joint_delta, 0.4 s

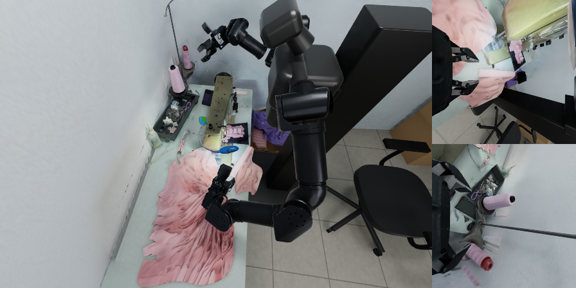R joints 7 -34 -27 -118 -11 57 47, 462 -434 272, 76 31 -57, 37 -93 0, 107. L joints 20 51 -9 -88 2 -33 -83, 196 281 85, -29 -71 -64, -92 39 0, 46. Camera 207 638 955, 7 -53 -84, -99 -13 0

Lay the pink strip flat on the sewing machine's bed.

L498502480492488497508499
